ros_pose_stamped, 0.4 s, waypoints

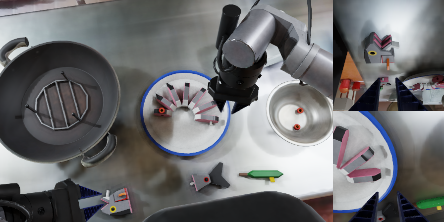R 365 -198 97, -15 1 -99, -35 -94 4, 29. L 187 181 93, 6 -54 -84, 99 11 1, 25. Camera 155 11 838, 30 -5 -95, -17 -99 0
right_pose: {position: {x: 0.3652, y: -0.1975, z: 0.0973}, orientation: {x: 0.981, y: -0.179, z: -0.076, w: 0.007}}
right_gripper: {position: 0.0292}
left_pose: {position: {x: 0.1874, y: 0.1811, z: 0.0930}, orientation: {x: 0.642, y: 0.712, z: -0.188, w: 0.213}}
left_gripper: {position: 0.0253}

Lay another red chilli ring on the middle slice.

right_pose: {position: {x: 0.3330, y: -0.3426, z: 0.0949}, orientation: {x: 0.969, y: -0.228, z: -0.098, w: 0.020}}
right_gripper: {position: 0.0299}
left_pose: {position: {x: 0.1874, y: 0.1812, z: 0.0929}, orientation: {x: 0.642, y: 0.712, z: -0.188, w: 0.213}}
left_gripper: {position: 0.0262}
